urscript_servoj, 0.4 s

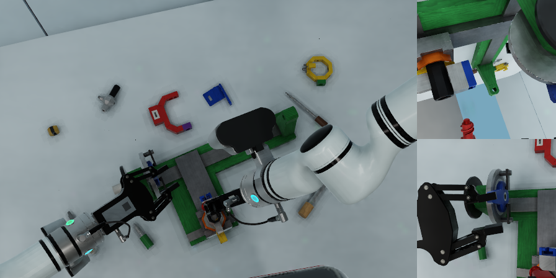R joints 88 76 -177 -115 -126 -30 -69, 238 2 180, 9 42 -90, 19 -90 -40, 18. L joints -6 -90 128 69 -155 -53 -31, 299 73 193, 37 -90 -23, 91 29 30, 28. Camera 112 49 1063, 26 -7 -96, -26 -97 0
servoj([1.5298, 1.3198, -3.0955, -2.0004, -2.2022, -0.5193, -1.2091]) # right
rq_move(179) # right
servoj([-0.1028, -1.5735, 2.2335, 1.1971, -2.7032, -0.9221, -0.5335]) # left
rq_move(140) # left

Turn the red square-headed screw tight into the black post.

servoj([1.8047, 1.5273, -3.0182, -1.7187, -1.5620, -0.7812, -1.5338]) # right
rq_move(255) # right
rq_move(138) # left
